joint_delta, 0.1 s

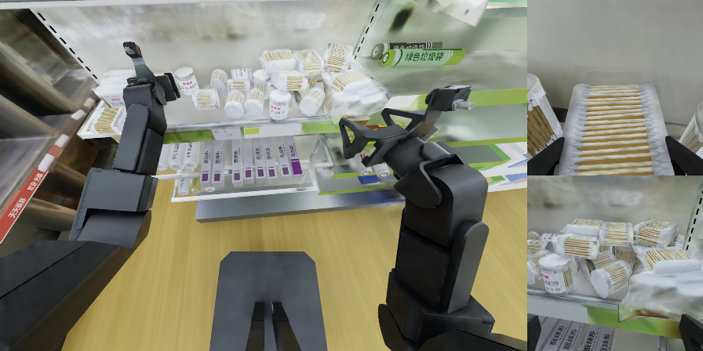R joints 3 12 -4 -138 -22 6 50, 478 -183 123, 95 29 -8, 29 -96 0, 99. L joints 31 -23 -11 85 17 22 -42, 729 360 50, 92 25 -31, 26 -96 0, 70. Torso joints 13. Base. Camera 218 24 343, 50 0 -87, 0 -100 0

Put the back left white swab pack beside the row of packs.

L499502499492501496511459 B500500501
